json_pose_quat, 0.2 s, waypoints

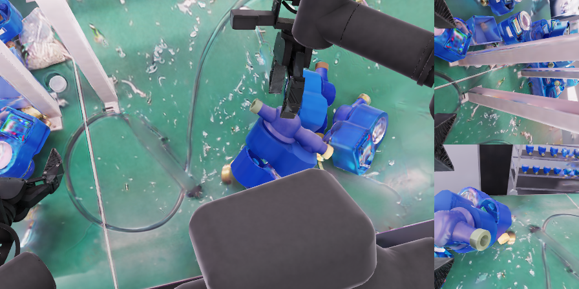R 349 -138 153, -67 31 -67, 69 -6 -72, 108. L 368 329 248, 77 -21 -60, -26 -97 1, 108. Camera 68 56 1176, 23 -6 -97, -24 -97 0
{"right": {"position": [0.349, -0.138, 0.153], "rotation": [0.366, -0.706, -0.580, 0.176], "gripper": 0.108}, "left": {"position": [0.368, 0.329, 0.248], "rotation": [0.061, 0.886, -0.115, 0.444], "gripper": 0.108}}

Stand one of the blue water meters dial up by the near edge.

{"right": {"position": [0.356, -0.142, 0.151], "rotation": [0.338, -0.729, -0.560, 0.202]}}
